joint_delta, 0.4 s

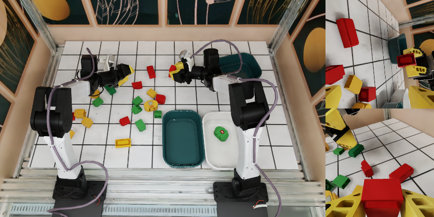R joints 14 124 79 18 -56 -16, 486 -51 125, 30 92 -27, 93 -34 -13, 31. L joints -3 114 66 10 51 -40, 468 143 121, 45 -82 -37, -11 -46 88, 69. Camera -163 -23 964, 48 2 -88, 1 -100 -1

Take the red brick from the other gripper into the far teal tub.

R431432524296590435469 L561408495298380759496
